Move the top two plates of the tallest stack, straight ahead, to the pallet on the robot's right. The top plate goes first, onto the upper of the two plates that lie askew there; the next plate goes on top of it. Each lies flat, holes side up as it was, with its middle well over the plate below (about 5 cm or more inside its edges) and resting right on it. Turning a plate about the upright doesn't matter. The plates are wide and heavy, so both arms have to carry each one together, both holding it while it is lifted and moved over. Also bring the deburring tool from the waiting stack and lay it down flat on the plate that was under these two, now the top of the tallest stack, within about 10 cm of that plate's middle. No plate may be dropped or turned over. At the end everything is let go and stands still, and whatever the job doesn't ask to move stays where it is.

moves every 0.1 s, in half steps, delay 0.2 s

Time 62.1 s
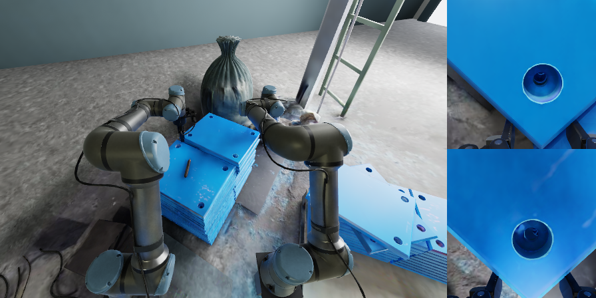C547 R561705470494600494475504597060 L441697454497600495526496404053

R491498499 L508500499
R491498499 L508500499
R491498499 L508500499
R491498499 L508500499
R491498499 L508500499
R491496499 L508500499
R491498499 L508500499
R491498499 L508500499
R491498499 L508500499
R491498499 L508500499
R489496500 L508498499
R489496500 L508498499
R489494500 L510496499
R489492500 L509494501
R489490500 L511492500
R489488500 L509490501
R488484502 L509488501
R488482502 L509486501
R489478504 L510482503
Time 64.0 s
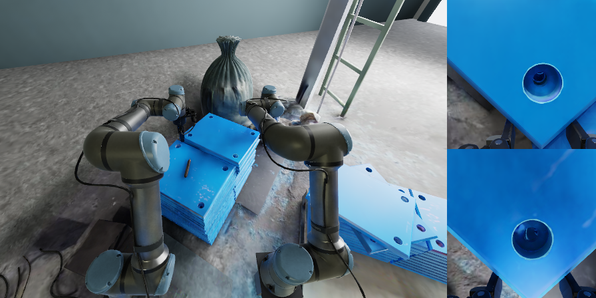C547 R561705469494600493475505597060 L441696453497600494526495404053

R489478504 L510482503
R489476504 L510480503
R489476504 L509480501
R489476504 L509480501
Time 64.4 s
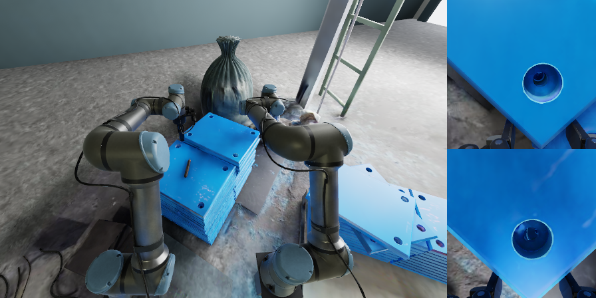C547 R561703469494600493475505597059 L441695453497600494526495404053

R489476504 L510480503
R488476502 L510480503
R489476504 L510480503
R489478504 L509482501
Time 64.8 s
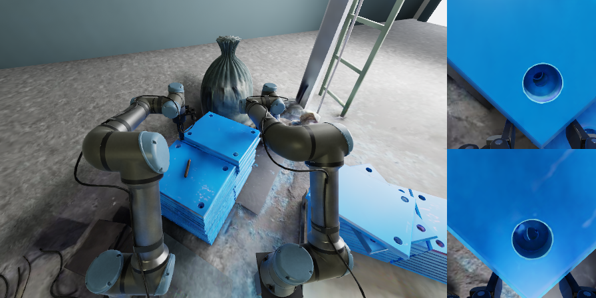C547 R561701469494600493475505597059 L441693453497600494526495404053

R489480504 L509484501
R488482502 L509484501
R489480504 L510486503
R489482504 L510486503
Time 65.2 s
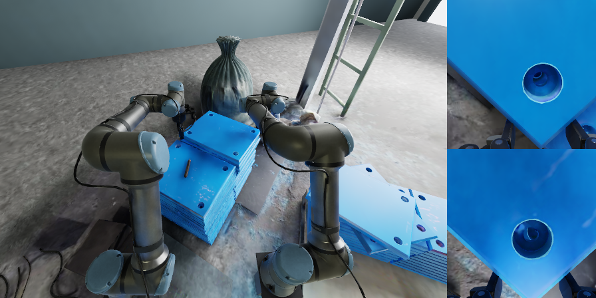C547 R561699469494600493475505597059 L441691453497600494526495404053

R489484504 L510488503
R488486502 L509490501
R488486502 L509490501
R488488502 L509492501
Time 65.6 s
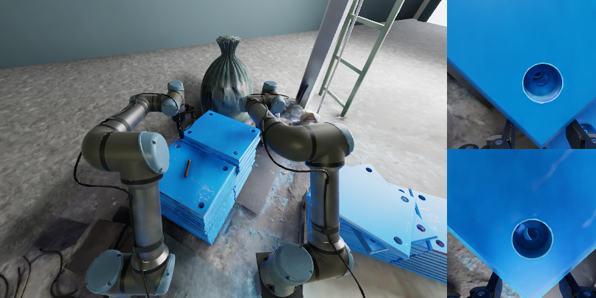C547 R561698469494600493475505597059 L441690453497600494526495404053

R488488502 L509492501
R488488502 L509492501
R488488502 L509492501
R488490502 L509492501
R488490502 L509494501
R490490501 L511492500
R492490501 L513492500
R496490499 L516492497
R497488497 L520494495
R502488495 L523494494
R504488494 L527494493
R509490490 L532492489
R511490488 L533492486
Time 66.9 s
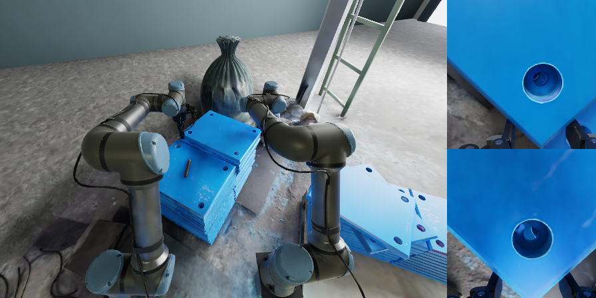C547 R563698468494600493475505597059 L442690452497600494526495404053

R516490486 L537492485
R517488488 L537492485
R511488490 L532494489
R509488490 L530492489
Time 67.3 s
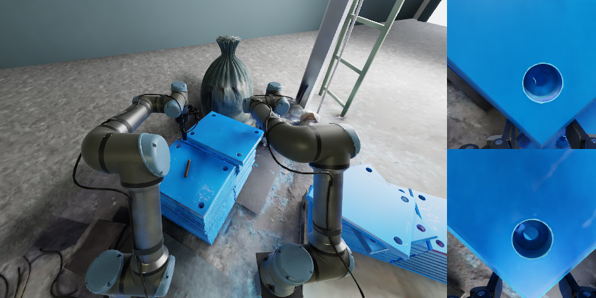C547 R567698465494600493475505597059 L447690449496600494526495404053

R513488489 L534492488
R518488485 L539492484
R520488484 L539492484
R518488485 L539492484
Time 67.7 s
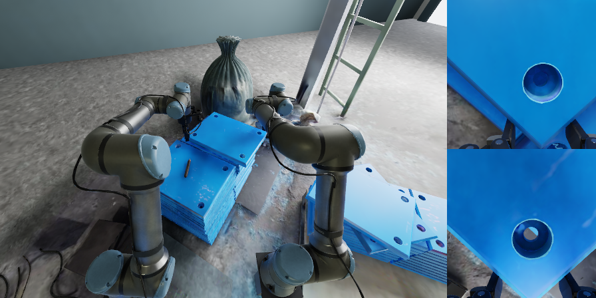C547 R571698463494600493475505597059 L451690447496600494526495404053

R520488484 L539490484
R518488485 L537492485
R518488485 L538492487503502497490
R516488486 L536490487
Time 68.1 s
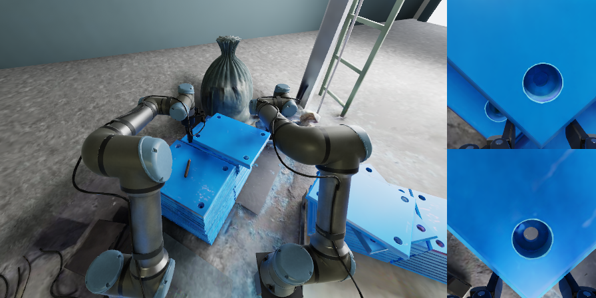C547 R576698459494600493475505597059 L455690444496600494526495404052

R518488485 L538490487
R520488484 L537490485
R520486484 L539490484
R519486483 L537490485503502497490
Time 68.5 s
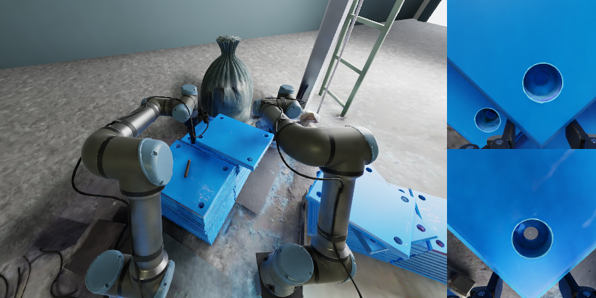C547 R580697457494600493475505597059 L459689441497600495526496403052

R519486483 L538490487
R509490490 L529492492
R510488492503502501490 L529490492
R511488490 L530490489
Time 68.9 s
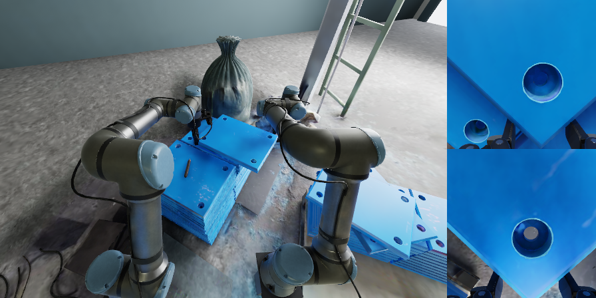C547 R586696453494600494475505597059 L465689438497600495525496403052

R519488483 L537490485501502497490
R517488483 L537490485
R518488485 L537490485
R518486485 L538490482
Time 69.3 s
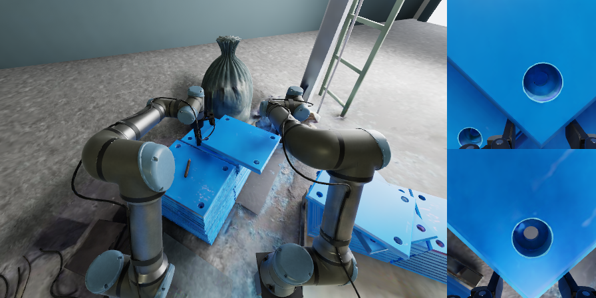C547 R589696451494600494477505597058 L468688437497600495525496403052

R520486484 L538490482501502496490
R509488490 L528492488
R509488490 L528492490
R511490490503502501490 L530492487
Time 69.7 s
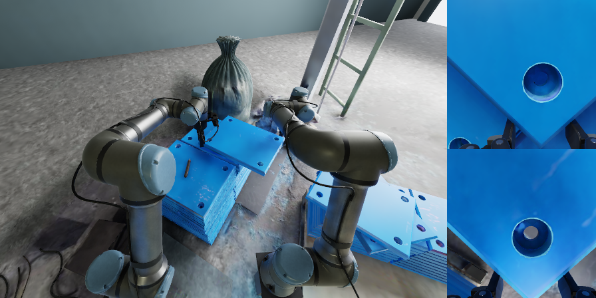C547 R594695448494600494477505597058 L472688434497600495524496403052

R519488483 L539490484503502497490
R520488484 L537490485
R520486484 L537490485
R520488484 L537490485
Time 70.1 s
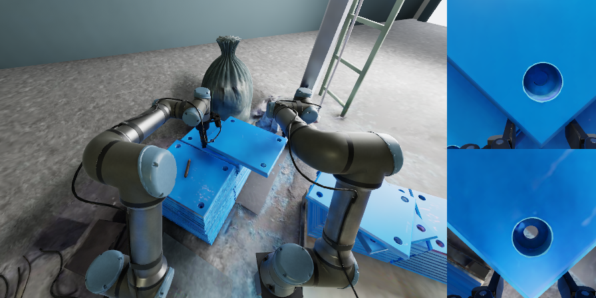C547 R597694445494600494478504597057 L476687432497600495524496403052

R519488483 L537490485
R511490490 L528490490
R509490490 L528490490
R513490489 L531490487501502497490
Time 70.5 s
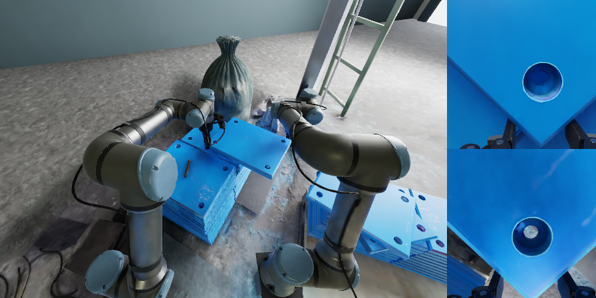C547 R603693441494600495478504597057 L481687429498600496523496403051

R519490483 L539490484
R520488484503502501490 L537490485
R520488484 L537490485503502497490
R520488484 L537490485
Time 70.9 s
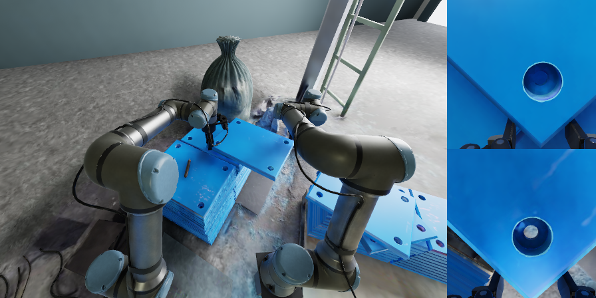C547 R606693439494600494478504597057 L484687427497600496523496403051

R519490483 L537490485
R509492490 L528492490
R509492490 L528492490
R513492489 L530492489501502497490
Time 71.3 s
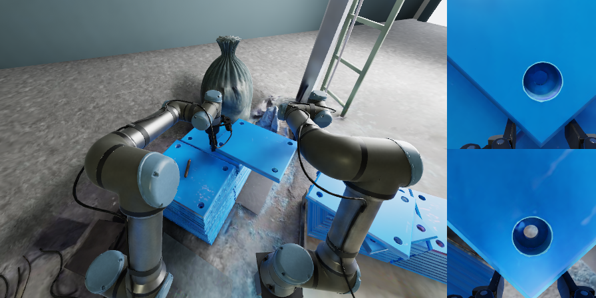C547 R611692435494600495479504598056 L489686424498600496522497403051

R519492483 L539492484
R519490483 L537490485
R519490483503500501490 L537492485501502496490
R520490484 L537492485
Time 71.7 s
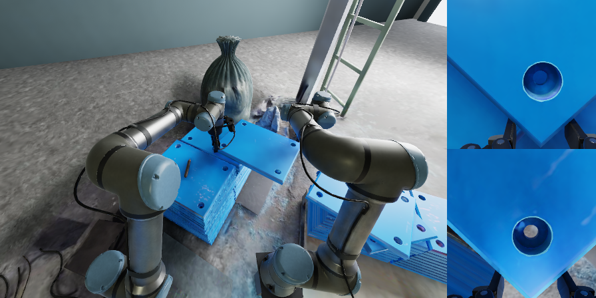C547 R615692432494600495479504598056 L493686422497600496522497402051

R522492484 L539494484
R512492492 L528494490
R511494490500502500490 L528494490
R513494489 L530494489503502497490
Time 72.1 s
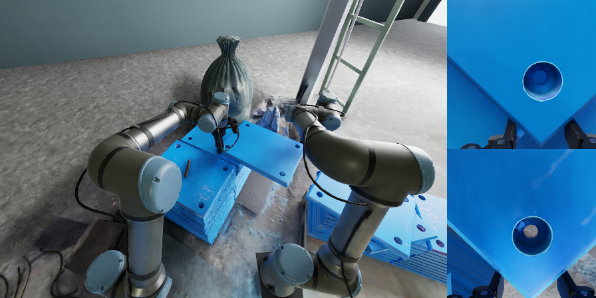C547 R620691429494600496479503598056 L498686419498600496521496402050

R521494482 L537494485
R519492483 L538494487
R519492483 L537492485
R520492484 L537492485
